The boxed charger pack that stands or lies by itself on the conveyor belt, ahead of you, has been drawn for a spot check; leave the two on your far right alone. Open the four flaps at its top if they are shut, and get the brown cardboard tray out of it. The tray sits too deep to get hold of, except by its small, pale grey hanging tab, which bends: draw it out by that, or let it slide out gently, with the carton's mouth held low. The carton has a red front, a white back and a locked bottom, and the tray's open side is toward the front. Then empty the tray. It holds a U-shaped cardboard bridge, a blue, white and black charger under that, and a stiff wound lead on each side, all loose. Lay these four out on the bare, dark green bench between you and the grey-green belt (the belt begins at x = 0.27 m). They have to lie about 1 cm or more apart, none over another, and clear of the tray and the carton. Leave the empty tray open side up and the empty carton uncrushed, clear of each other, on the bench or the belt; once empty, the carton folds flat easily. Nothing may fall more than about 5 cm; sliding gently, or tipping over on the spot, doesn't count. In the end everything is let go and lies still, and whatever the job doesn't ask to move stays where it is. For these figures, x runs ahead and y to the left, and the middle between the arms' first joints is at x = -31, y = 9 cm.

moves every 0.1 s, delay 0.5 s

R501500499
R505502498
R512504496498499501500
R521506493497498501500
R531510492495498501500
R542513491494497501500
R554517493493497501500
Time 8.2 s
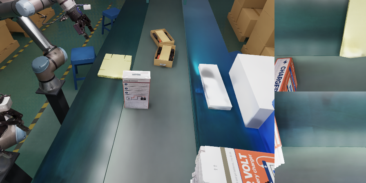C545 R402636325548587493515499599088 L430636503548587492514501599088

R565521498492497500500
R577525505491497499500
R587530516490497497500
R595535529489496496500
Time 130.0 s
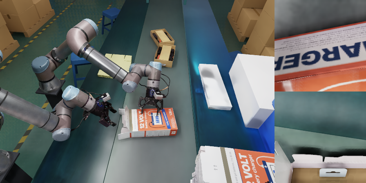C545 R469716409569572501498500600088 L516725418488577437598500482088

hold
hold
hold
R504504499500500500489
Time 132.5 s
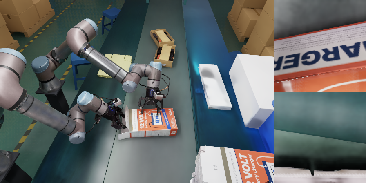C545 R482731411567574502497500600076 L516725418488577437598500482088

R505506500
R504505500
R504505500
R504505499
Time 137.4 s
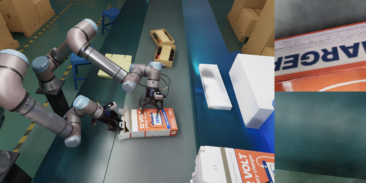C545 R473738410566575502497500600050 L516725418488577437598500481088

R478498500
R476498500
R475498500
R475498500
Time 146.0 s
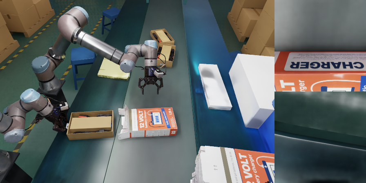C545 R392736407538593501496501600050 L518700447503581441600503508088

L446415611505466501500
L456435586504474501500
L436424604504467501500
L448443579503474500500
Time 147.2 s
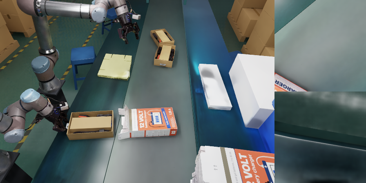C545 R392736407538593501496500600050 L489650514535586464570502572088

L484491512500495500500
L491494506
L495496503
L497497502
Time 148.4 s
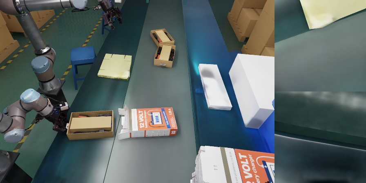C545 R392736407538593501496500600050 L468637534543587476548500588088

R501499500500500500519
R501499500500500500519
R501500500500500500519
R501500500500500500519
R500500499500500500505
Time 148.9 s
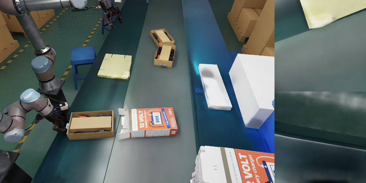C545 R392736407538593501496500600050 L468637534544587476548500588088

hold
hold
hold
hold
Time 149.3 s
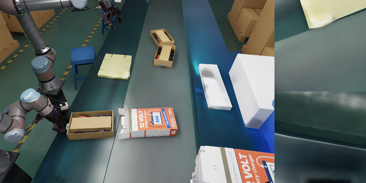C545 R392736407538593501496500600069 L469637534544587476548500588088

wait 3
R497480500500500500520
R494460501500500500520
R501443501500500502520
R510432502500500502520
R526431502500500506513
R540434502500500509500
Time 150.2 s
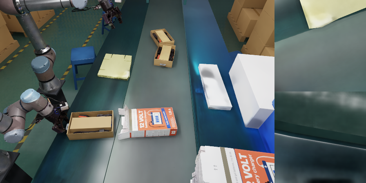C545 R392736407538593501496500600068 L469637534544587476548500588088

R551438503499500511500
R558440503499500513500
R546455502499500510500
R532470501500500507500
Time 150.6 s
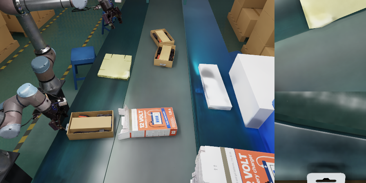C545 R393723407536593501496500600088 L469637534544587476548500588088

R518483501500500504500
R509491500
R505496500
R503498500
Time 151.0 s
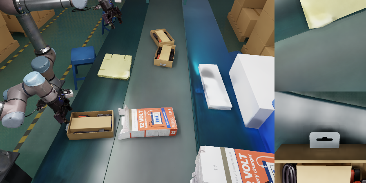C545 R405708408528596501496500600088 L469637534544587476548500588088

hold
hold
hold
hold
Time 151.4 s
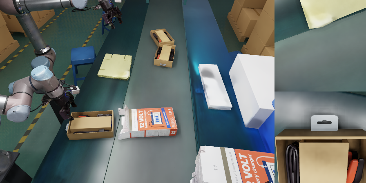C545 R409704408524597501496500600088 L469637534544587476548500588088

hold
R503506501500500502500
R514520501499500507500
R527539501499499514500
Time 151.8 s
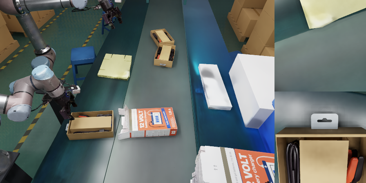C545 R410704408524597501496500600088 L469637534543587476548500588088

R538557501498499520500
R541567500499499522500
R535562499499499520500
R525546499499499514500
R515529499500500509500
R508516499500500505500
R504508499
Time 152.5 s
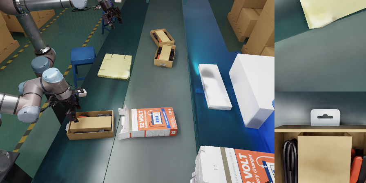C545 R417714408512599500495501600088 L469637534543587476548500588088

R501504500
R500502500
hold
hold
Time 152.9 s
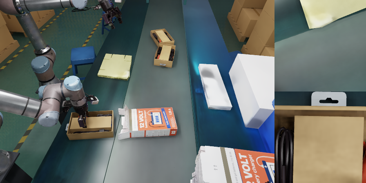C545 R422724408501600500495500600088 L469637534543587476548500588088

hold
hold
R501500500
hold
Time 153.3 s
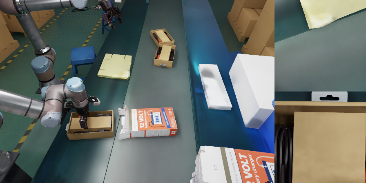C545 R423725408500600500495500600088 L469637534543587476548500588088

R502501500
R503502500
R504503500
R504503501
R504503501
R503503501
R503503501
R503503501
R503503501
R503503501
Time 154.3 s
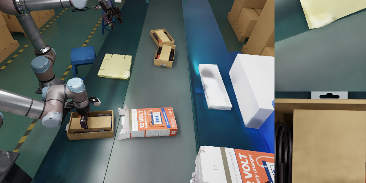C545 R423726408500600500495500600088 L469637534543587476548500588088

R503503500
R503503500
R503504500
R502504500
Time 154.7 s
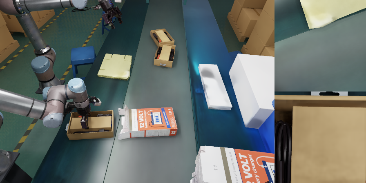C545 R424727408500600500495500600088 L469637534543587476548500588088

R502504500
R501504500
R501504500
R500505500
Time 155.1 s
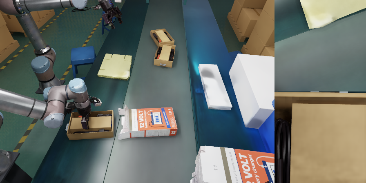C545 R425727408500600500495500600088 L469637534543587476548500588088

R500505500
R499505500
R499506500
R499505500
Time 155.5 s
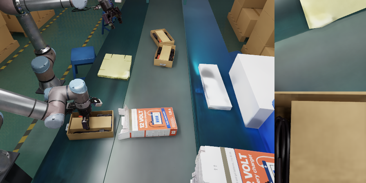C545 R425728408500600500495500600088 L469637534543587476548500588088

R499506500
R499505500
R499506500
R499505500
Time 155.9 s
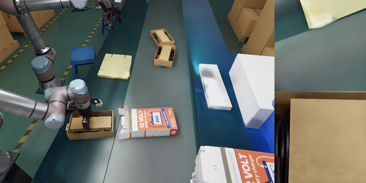C545 R425729408500600500495500600088 L469637534543587476548500588088

R499506500
R499505500
R499506500
R499505500
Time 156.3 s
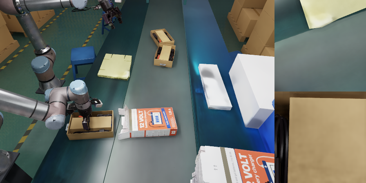C545 R425730408500600500495500600088 L469637534543587476548500588088

R499506500
R499505500
R499506500
R500500500
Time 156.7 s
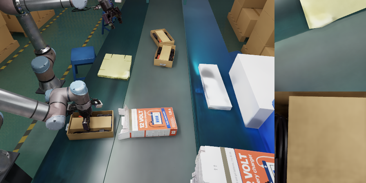C545 R425731408500600500495500600088 L469637534543587476548500588088

R500500500
R499499500
R499498500
R499497500
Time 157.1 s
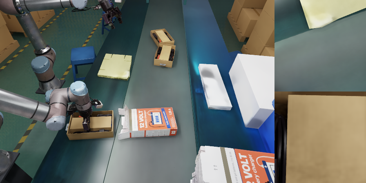C545 R425732408500600500495500600088 L469637534543587476548500588088

R499497500
R499496500500500500492
R500495500500500500492
R500496500500500500460
R500496500500500500460
R500498500500500500460
R500498500500500500460
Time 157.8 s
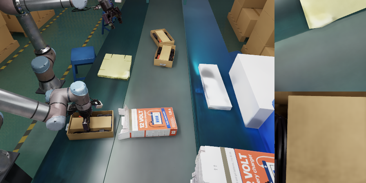C545 R425732408500600500495500600088 L469637534544587476548500588088

R500499500500500500460
R500499500500500500460
R500499500500500500460
R500499500500500500460
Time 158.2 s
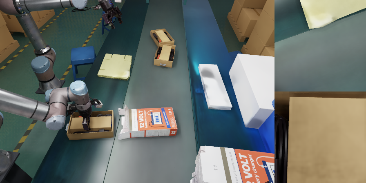C545 R425731408499600500495500600080 L469637534544587476548500588088

hold
hold
hold
hold
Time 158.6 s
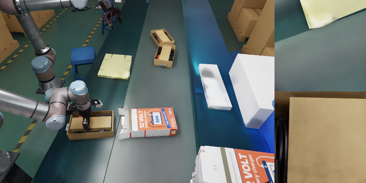C545 R425731408499600500495500600078 L469637534544587476548500588088

R500481500
R500461500
R499446493
R497437487
R494439471
R491443457500499499490
R488448446
R486452438
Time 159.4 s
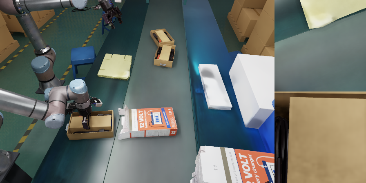C545 R425725408499600500495500600078 L469637534544587476548500588088

R488466451
R491478466
R494489481
R496495490
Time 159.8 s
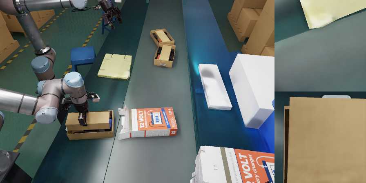C545 R424710401500600500495500600078 L469637534544587476548500588088

R497499495
R498500498
hold
hold
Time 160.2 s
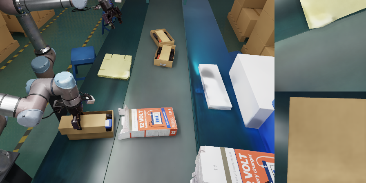C545 R421702390501600500494500600078 L469637534544587476548500588088

R501501502
R501501502
R501501502
R501501502
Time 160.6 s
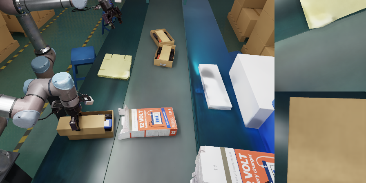C545 R420701388500600500494500600078 L469637534544587476548500588088

hold
hold
hold
hold
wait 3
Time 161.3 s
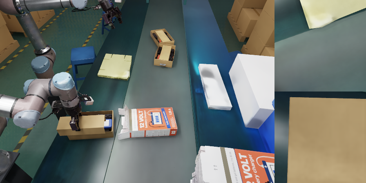C545 R421702389500600500494500600078 L469637534544587476548500588088

R501506488
R501522458
R498543419
R488563384
R487554400
R474560392
R465557399
R464550414
R471536439
R480523463
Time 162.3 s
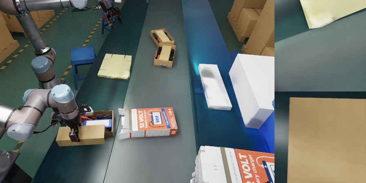C545 R420712369501600500494500600078 L469637534544587476548500588088

R488513481
R493507491
R496504496
R497503498
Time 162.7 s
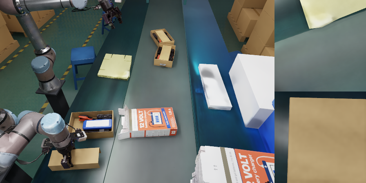C545 R413724347501600500494500600078 L469637534544587476548500588088

R498502500
hold
hold
hold
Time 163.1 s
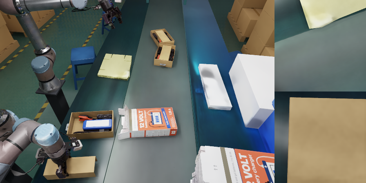C545 R410727342501600500494500600078 L469637534544587476548500588088

hold
hold
R501502500
R501505500
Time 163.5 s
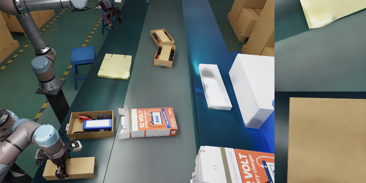C545 R410728342500600500494500600078 L469637534544587476548500588088

R501508500
R500510500
R500509500500501500514
R500506500500501500510
R500504500500501500510
R500502500500500500510
R500501500500500500510
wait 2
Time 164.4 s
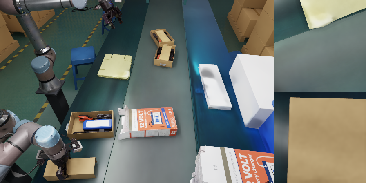C545 R410730342500600500495500600078 L469637534544587476548500588088

hold
hold
hold
hold
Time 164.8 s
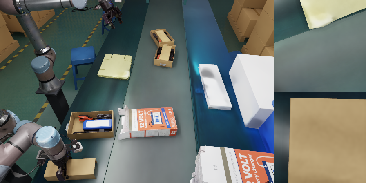C545 R410731342500600500495500600088 L469637534544587476548500588088

hold
R500483501500500500482
R501466503500500500482
R504455516500500500482
R508450528
R511451541500500500488
R513454550
R510465541
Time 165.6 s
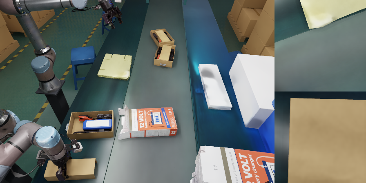C545 R410729342500600500495500600088 L469637534544587476548500588088

R507476529
R504486517
R503492509
R502495504
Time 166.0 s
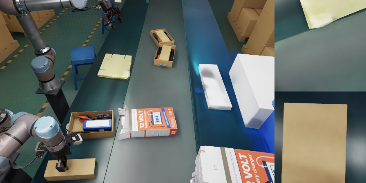C545 R412718349500600500495500600070 L469637534544587476548500588088

R501497502
hold
hold
hold
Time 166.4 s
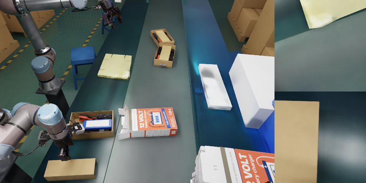C545 R413713356500600500495500600070 L469637534544587476548500588088

R500501498
R500502498
R500502498
hold
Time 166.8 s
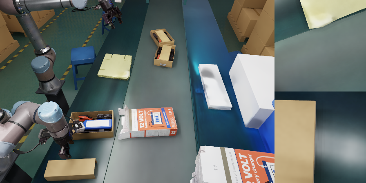C545 R414711357500600500495500600070 L469637534544587476548500588088

hold
hold
hold
hold
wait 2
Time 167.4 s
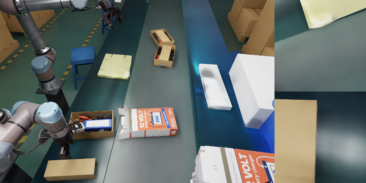C545 R414712356500600500495500600070 L469637534544587476548500588088

hold
R507500510
R524502534
R544506570
R560513610
R551512598
R549519621
R539524627
